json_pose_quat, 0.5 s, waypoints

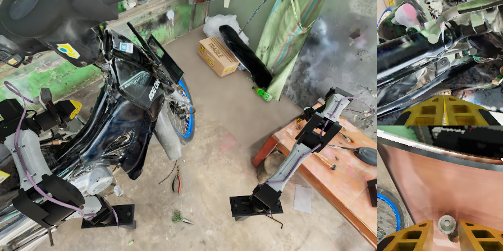R 359 -620 18, 11 29 -95, -89 -40 -22, 22. L 326 343 337, 68 -71 -19, -14 -39 91, 0. Camera -139 -36 908, 52 -2 -85, -7 -100 -2
{"right": {"position": [0.359, -0.620, 0.018], "rotation": [0.154, -0.836, 0.525, 0.034], "gripper": 0.022}, "left": {"position": [0.326, 0.343, 0.337], "rotation": [0.534, 0.758, 0.148, 0.344], "gripper": 0.000}}

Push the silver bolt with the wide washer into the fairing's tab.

{"right": {"position": [0.359, -0.623, 0.014], "rotation": [0.150, -0.835, 0.528, 0.029]}, "left": {"position": [0.325, 0.343, 0.337]}}
